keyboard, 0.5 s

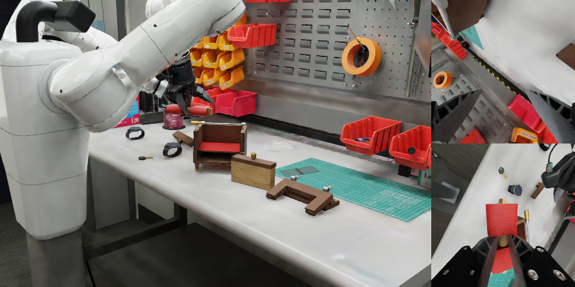R -77 277 1316, 12 94 31, 32 -33 89, 16. L -34 325 1565, 86 48 19, -49 65 58, 82. Camera 471, 0 28 96, 100 0 0

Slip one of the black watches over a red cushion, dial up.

R> x16 L> d1 f22 s11 i11 e17 j1
